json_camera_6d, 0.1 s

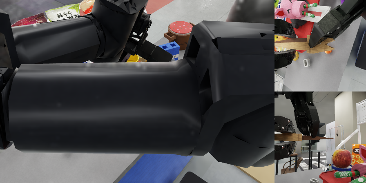R -39 16 702, -96 14 -25, -7 73 68, 18. L -93 -10 708, -30 58 76, -41 64 -65, 30. Camera 726, 0 -70 -71
{"right": {"position": [-0.039, 0.016, 0.702], "rotation": [-0.273, -0.675, 0.686, -0.071, 0.725, 0.685], "gripper": 0.018}, "left": {"position": [-0.093, -0.010, 0.708], "rotation": [0.865, 0.501, -0.044, -0.406, 0.644, -0.649], "gripper": 0.030}}

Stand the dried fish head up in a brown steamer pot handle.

{"right": {"position": [-0.039, 0.016, 0.703], "rotation": [-0.273, -0.671, 0.689, -0.069, 0.728, 0.682], "gripper": 0.000}, "left": {"position": [-0.093, -0.010, 0.708], "rotation": [0.865, 0.500, -0.045, -0.406, 0.644, -0.649], "gripper": 0.051}}
